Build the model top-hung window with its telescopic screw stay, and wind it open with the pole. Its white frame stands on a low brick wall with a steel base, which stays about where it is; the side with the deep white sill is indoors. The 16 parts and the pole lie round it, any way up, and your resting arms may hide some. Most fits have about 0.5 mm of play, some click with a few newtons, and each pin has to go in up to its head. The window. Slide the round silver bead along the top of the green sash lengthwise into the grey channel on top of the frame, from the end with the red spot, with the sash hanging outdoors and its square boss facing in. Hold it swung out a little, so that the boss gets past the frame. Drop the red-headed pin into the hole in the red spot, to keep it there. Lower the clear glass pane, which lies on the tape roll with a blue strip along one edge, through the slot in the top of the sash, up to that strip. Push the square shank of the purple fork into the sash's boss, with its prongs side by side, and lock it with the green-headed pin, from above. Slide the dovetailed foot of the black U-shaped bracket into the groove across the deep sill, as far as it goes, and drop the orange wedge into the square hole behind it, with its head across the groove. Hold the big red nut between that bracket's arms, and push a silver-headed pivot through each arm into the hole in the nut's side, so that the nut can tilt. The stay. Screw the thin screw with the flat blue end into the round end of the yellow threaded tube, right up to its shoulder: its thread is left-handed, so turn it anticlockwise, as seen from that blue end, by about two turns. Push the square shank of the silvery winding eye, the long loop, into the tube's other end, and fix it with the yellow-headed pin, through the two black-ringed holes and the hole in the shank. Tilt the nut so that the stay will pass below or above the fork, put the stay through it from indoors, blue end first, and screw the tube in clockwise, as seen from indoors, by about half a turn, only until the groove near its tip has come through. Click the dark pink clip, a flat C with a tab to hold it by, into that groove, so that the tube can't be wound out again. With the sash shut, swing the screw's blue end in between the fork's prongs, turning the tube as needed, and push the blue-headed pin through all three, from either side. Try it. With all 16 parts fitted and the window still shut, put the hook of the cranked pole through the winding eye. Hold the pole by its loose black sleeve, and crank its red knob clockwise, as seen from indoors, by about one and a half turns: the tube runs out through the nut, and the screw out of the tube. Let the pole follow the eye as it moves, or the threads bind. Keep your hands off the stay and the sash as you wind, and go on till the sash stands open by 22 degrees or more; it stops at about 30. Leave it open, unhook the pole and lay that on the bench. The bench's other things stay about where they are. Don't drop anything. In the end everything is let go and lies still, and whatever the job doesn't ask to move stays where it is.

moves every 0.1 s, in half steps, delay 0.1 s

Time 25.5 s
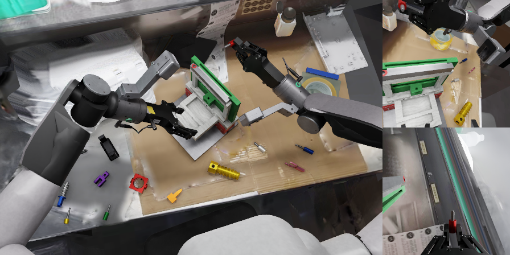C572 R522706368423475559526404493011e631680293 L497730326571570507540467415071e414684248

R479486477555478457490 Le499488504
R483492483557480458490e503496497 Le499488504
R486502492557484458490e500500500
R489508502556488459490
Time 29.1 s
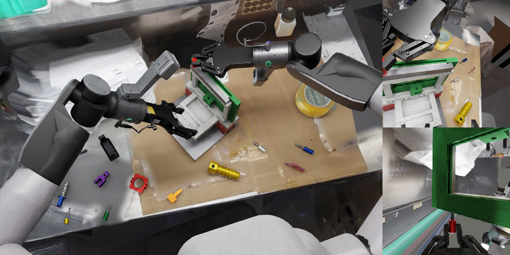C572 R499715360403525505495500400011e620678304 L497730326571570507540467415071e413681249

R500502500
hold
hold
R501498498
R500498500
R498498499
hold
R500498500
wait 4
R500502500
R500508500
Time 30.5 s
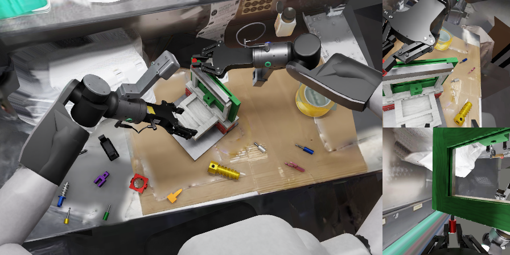C572 R499716360403525505495500400011e620678304 L497730326571570507540467415071e413681249

R500512500
R500516500
R500510500
R498508499
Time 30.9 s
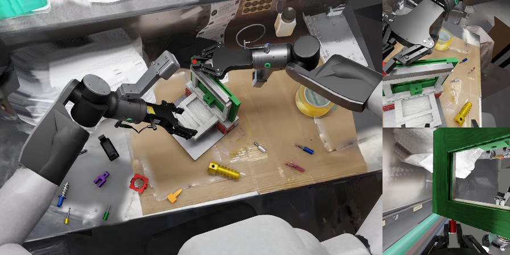C572 R499717360403525505495500400011e620678304 L497730326571570507540467415071e413681249

R500506500
R500506500
hold
hold
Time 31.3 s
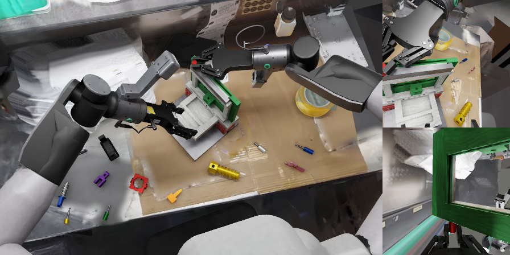C572 R499718360403525505495500400011e619679304 L497730326571570507540467415071e413681249

hold
hold
R500502500500500500514
R500502500500500500510
R500500500500500500508
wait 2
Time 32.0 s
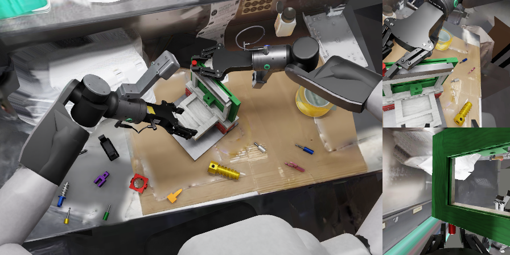C572 R499719360403525505495500400020e620679304 L497730326571570507540467415071e413681249

hold
R506496500
R515494499
R531488497
R544486497
R554472493
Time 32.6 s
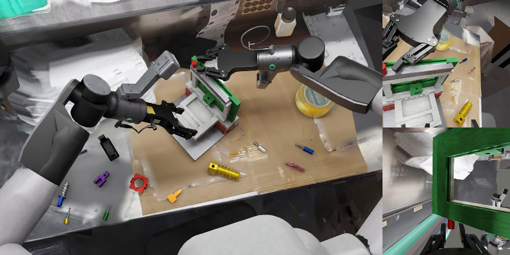C572 R503718360403525504495500400020e622677302 L497730326571570507540467415071e413681249

R558460484
R583452478493506502500
R609452478485510501500
R632468486476516501500
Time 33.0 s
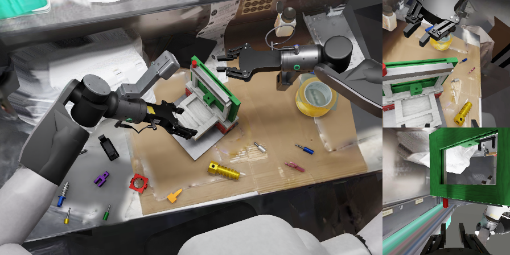C572 R514711356403525505494497400020e630674295 L497730326571570507540467415071e413681249

R635480494471518502500
R639506502466520504500
R638522508462522505500
R638542514457526505500
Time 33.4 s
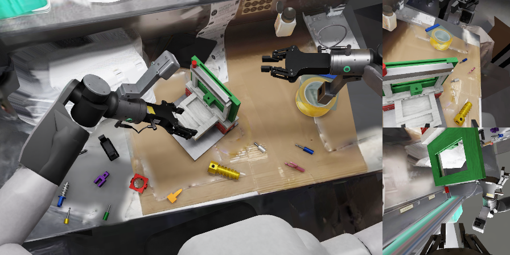C572 R543707355403523511483474405020e641667279 L497730326571570507540467415071e413681249

R635546517456526509500
R630558518453526512500
R628566523452528514500
R622576523451530516500
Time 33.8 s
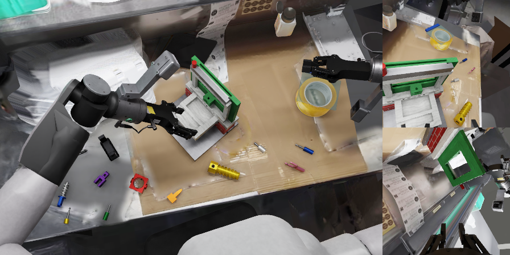C572 R569715358404520521471444422020e643665275 L497730326571570507540467415071e413681249

R617582524450530517500
R610590521449532521500
R605594521448534523500
R589598515454532521500
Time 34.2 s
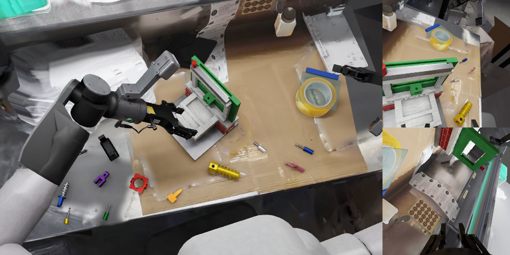C572 R592729364408514537469417454020e640670279 L497730326571570507540467415071e413681249

R577594512460530521500
R568602507460534525500e486590492
R570614501458540531500e480608484
R559622492460544532500e481598478
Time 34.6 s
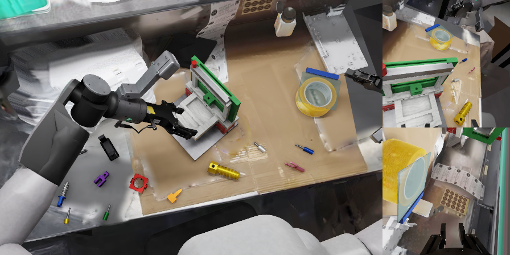C572 R605745369416511553477404484020e637681283 L497730326571570507540467415071e413681249

R536618478467538524500
R509570482482522514500
R496544483488512508500
R497516492496506505500
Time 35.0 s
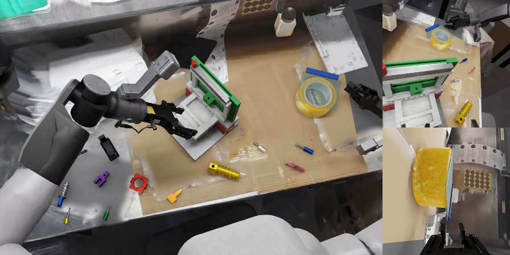C572 R612763367428511569491401506020e634694279 L497730326571570507540467415071e413681249

R498506495
hold
hold
hold
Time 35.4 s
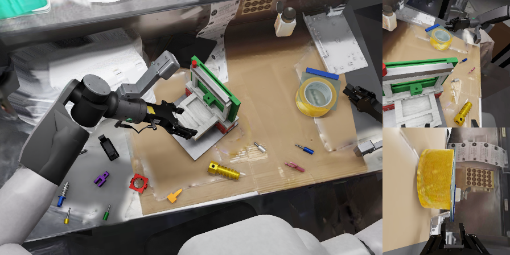C572 R611764366429511570492401508020e634694279 L497730326571570507540467415071e413681249

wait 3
R497502503
R491502507
R484502515500496500500
R481500521
R486498520501496503500
R488500515e491516501
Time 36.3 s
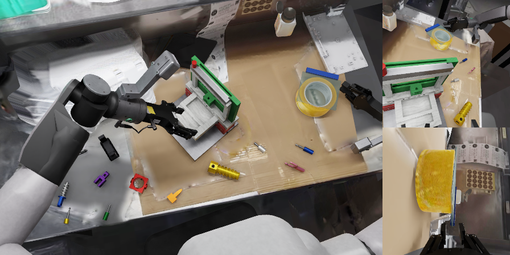C572 R609765368427511568493401508020e632696280 L497730326571570507540467415071e413681249

R488500515
R491500512
R493502506
R493500508
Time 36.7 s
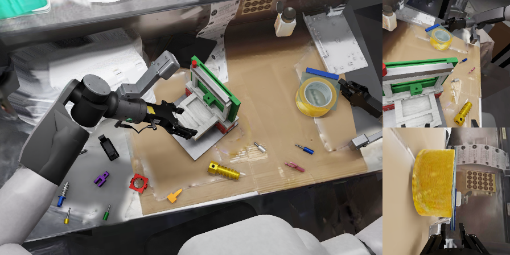C572 R606765370427510567493401508020e631699281 L497730326571570507540467415071e413681249

R491500512
R492500510
R495498507
R496498505
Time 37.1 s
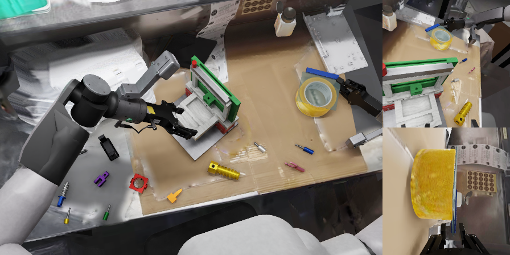C572 R605766371427510567493401508020e630699281 L497730326571570507540467415071e413681249

R496500505501500498480e503504493
R497498503500500500480e503504493
R500498500499502502490
R498500499500500500492
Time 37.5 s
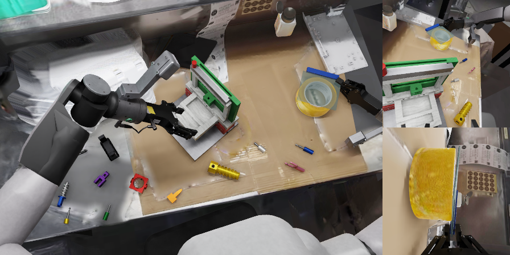C572 R605765372427510567493401507008e630700280 L497730326571570507540467415071e413681249

R500500500500500500492
R502500501500500500493
hold
hold
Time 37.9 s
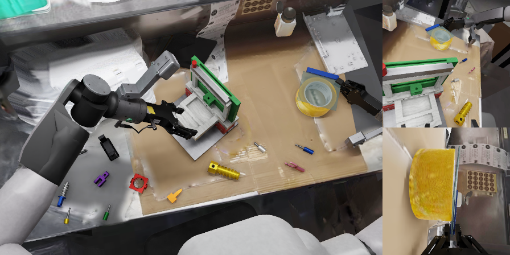C572 R605765372427510568493401508008e630700280 L497730326571570507540467415071e413681249

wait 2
R497494501
R497490501
R503480497500508500493
R507472492501516498493
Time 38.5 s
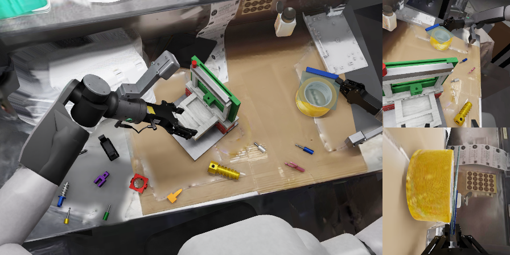C572 R604764372428510568493401508008e632697279 L497730326571570507540467415071e413681249

R509480476500534500493
R510492463498552499493
R501510447494556500493
R495510445493556502493
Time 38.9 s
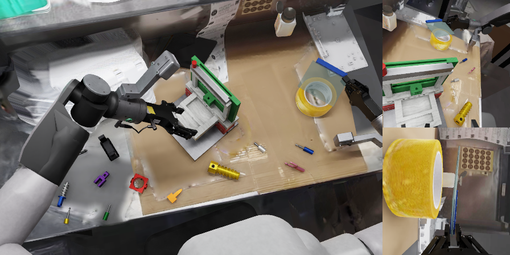C572 R608760370452509587495400507008e640685274 L497730326571570507540467415071e413681249

R490506449495558502493
R486502452497560503493
R480500456499560504493e498550467
R475502460499560504493e489582451
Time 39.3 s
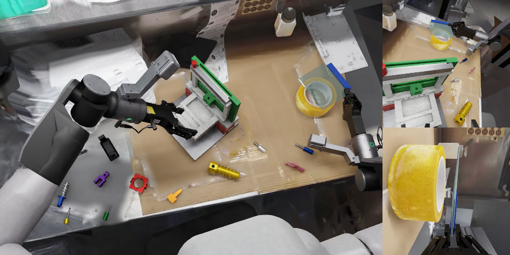C572 R609760362495510599498401510008e641684271 L497730326571570507540467415071e413681249

R478504462499560504493
R475506465500558504493
R477510481502542505493
R479518492502526507493e453584450
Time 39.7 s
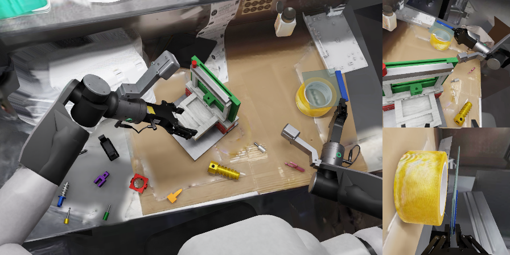C572 R605762354534511593502401510008e636702262 L497730326571570507540467415071e413681249

R494516498499512502493e469550458
R505516493497506501493
R507516494496502500515
R505516493496502500515
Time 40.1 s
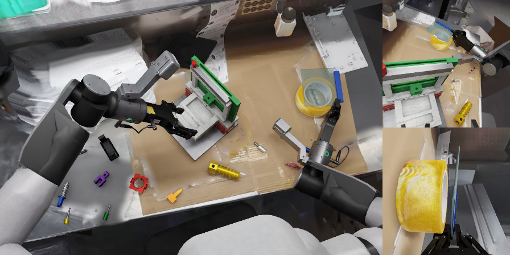C572 R603762355541509591505400508009e630712256 L497730326571570507540467415071e413681249

R505516493496502500512
R504524491493502502505
R504524491493502502500
R504524489493500502500
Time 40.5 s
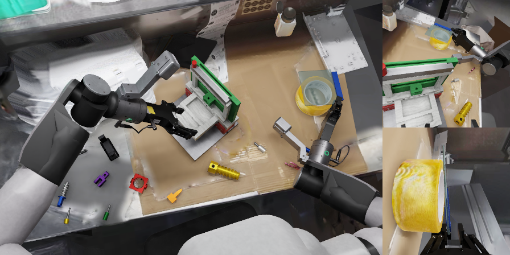C572 R603761355541507591504400506017e630712256 L497730326571570507540467415071e413681249

R504524489493500502500
R501524481491502501500
R497522473491502501500
R489520457491500501500e493512457
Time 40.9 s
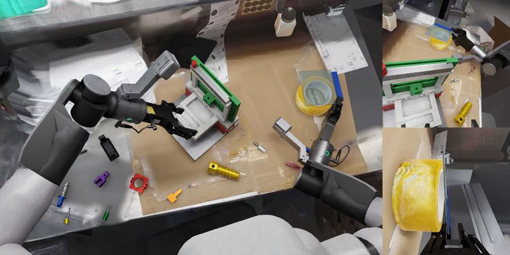C572 R603761354541507591504400506018e630712255 L497730326571570507540467415071e413681249

R483518444493500502500e488516442
R488518442488504519500
R492510454489506534500
R498490471491508552506
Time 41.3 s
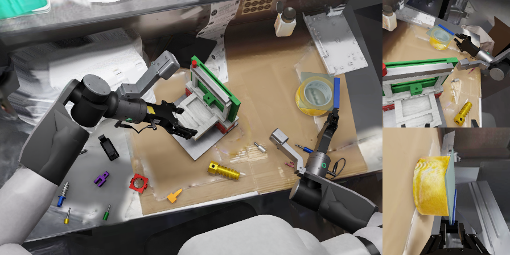C572 R600763346541516590513401511021e630712246 L497730326571570507540467415071e413681249

R504490472486508563506e528456444
R511484483486508565500e532444444
R521488484486508565500
R521484495489508558500
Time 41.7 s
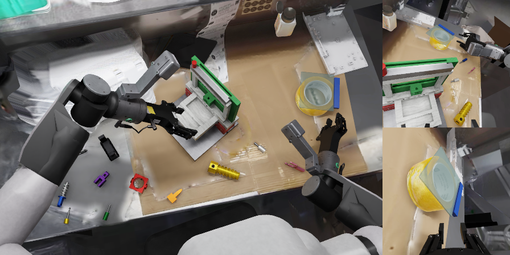C572 R600762342533542585556419518027e635704237 L497730326571570507540467415071e413681249

R523486496490506550500
R521486502490506550500
R525488501490508550500
R528486506491508552500e489480444
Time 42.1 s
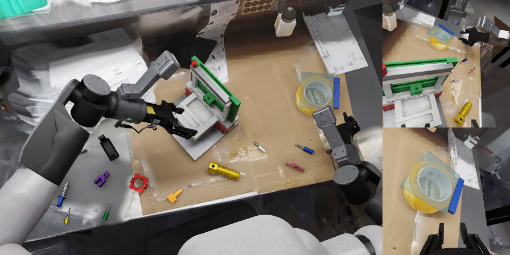C572 R603760342516559579584449520027e638694229 L497730326571570507540467415071e413681249

R529488507490508554500e483492449
R536488512489512558500
R535490514487512561500
R539488521488512564500
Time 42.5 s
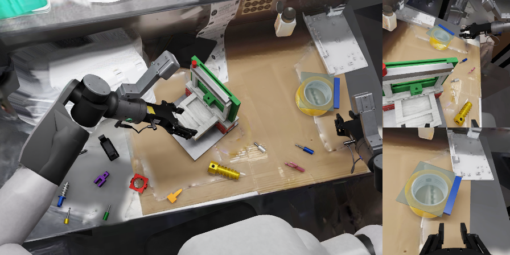C572 R606759343492568573598491519027e636693221 L497730326571570507540467415071e413681249

R540490524488512566500
R539490528487512568500
R536492529486510570500
R532494534486510570500e500536551
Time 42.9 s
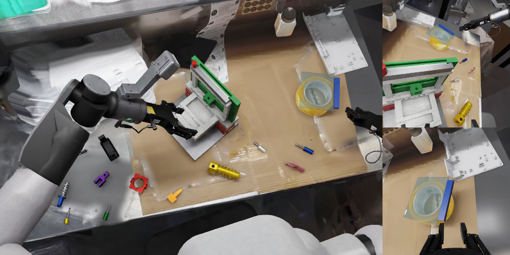C572 R611758346467565568593535511027e636695223 L497730326571570507540467415071e413681249

R529498535486512570500e499540559
R522500538488512570500
R522508538486510570500
R516514536486508563500
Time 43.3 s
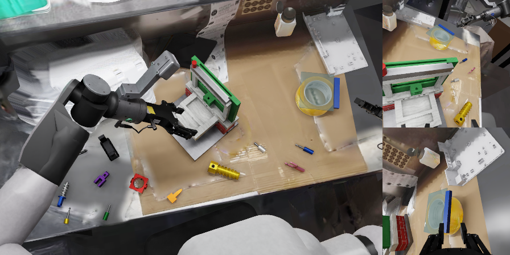C572 R616757352439545565558581498027e636702236 L497730326571570507540467415071e413681249

R510516536489508558500
R500516532490508548500
R497518529492506538500
R493510523497504525500
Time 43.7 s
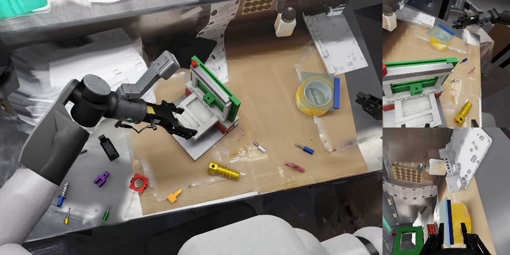C572 R617761358429525566523597488027e634707250 L497730326571570507540467415071e413681249

R494510517497502514500
R495502509499500508500e502496518
R497500503e505492508
hold
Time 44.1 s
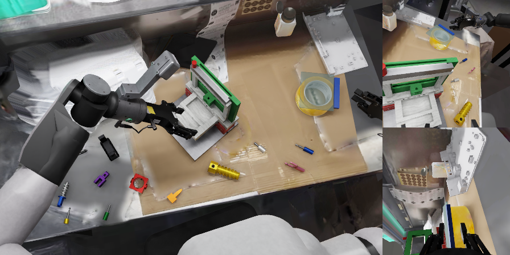C572 R616763360428519566513598487027e632709256 L497730326571570507540467415071e413681249

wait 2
R497500503
R493500506500504500500
R484500515501508498500
R476502517501508498500
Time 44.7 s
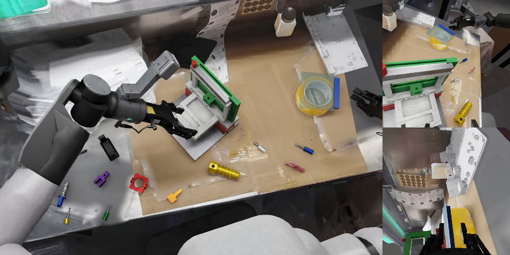C572 R616763361428519567514598486027e632709256 L497730326571570507540467415071e413681249

R468502522501510498500e495508479
R467500526501512498500e493510478
R472504513499506497500
R479502511500506500500
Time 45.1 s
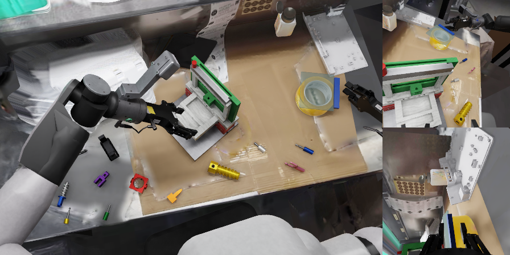C572 R610764366435521573515598485027e631711251 L497730326571570507540467415071e413681249

R481500516500508500500
R482498513
R485496511
R491498514
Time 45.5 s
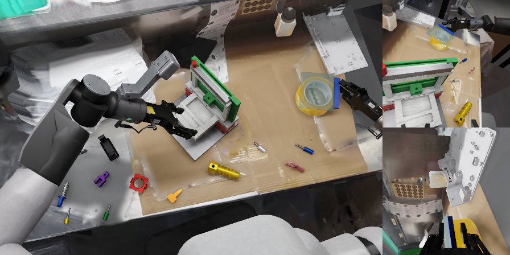C572 R607764368438522575515598484027e629714250 L497730326571570507540467415071e413681249

R488500515
R492502510
R493502508
R493504508
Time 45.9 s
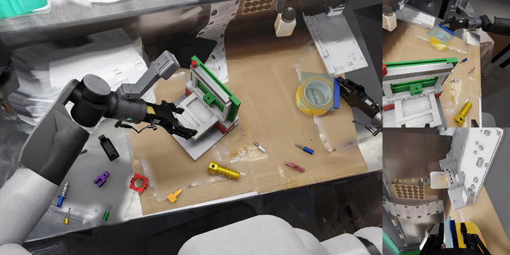C572 R605764371437521575514598485027e628714251 L497730326571570507540467415071e413681249

R495502509
R495502507
R496502505
R497502503501502498473
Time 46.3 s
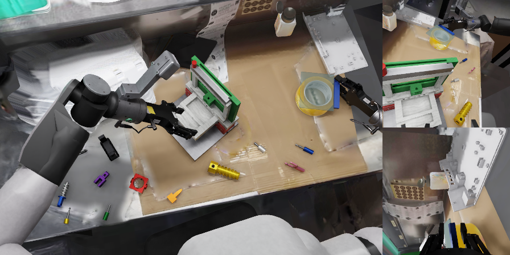C572 R604765372438521575514598485027e627715252 L497730326571570507540467415071e413681249

R499502502501502498473
R498500499500500500485
R501504498498500499491
R501504498498500499491
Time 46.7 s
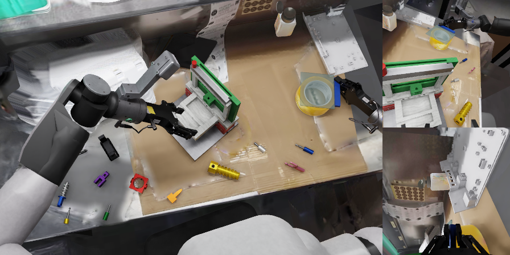C572 R604764373438521576515598485010e627715252 L497730326571570507540467415071e413681249

R501504498498498499491
R500504496
R499504497
R499504497
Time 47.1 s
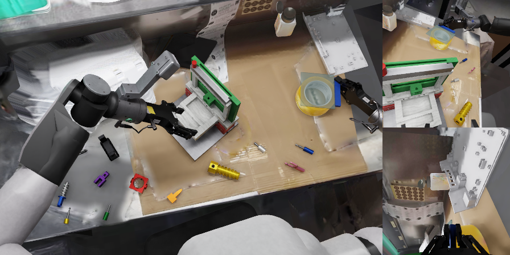C572 R604764373438521575515598485010e627715252 L497730326571570507540467415071e413681249

R499504497
R499504497
R499504497
R499504497
R499504497
R499504497
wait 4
R501496498
R501490498
R503474499
R504456501
R489456513500494500491
